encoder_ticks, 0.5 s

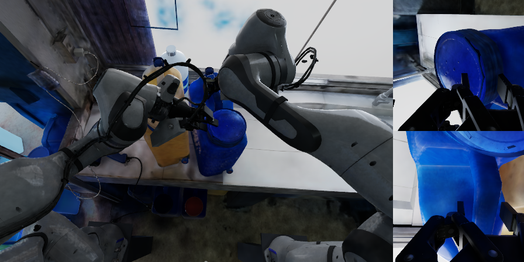R joints 9 0 21 -103 13 113 13, 503 -37 407, 7 27 -96, -22 94 25, 55. L joints -30 -24 -5 -135 -60 131 -4, 371 -20 431, 3 -79 -62, -2 62 -79, 43. Camera 57 7 1034, 44 2 -90, 6 -100 1
2152,2043,2286,877,2191,3337,2198,55,1710,1779,1992,511,1366,3534,1999,43

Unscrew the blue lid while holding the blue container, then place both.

2151,2030,2284,863,2192,3345,2189,0,1711,1774,1993,509,1367,3531,1998,0
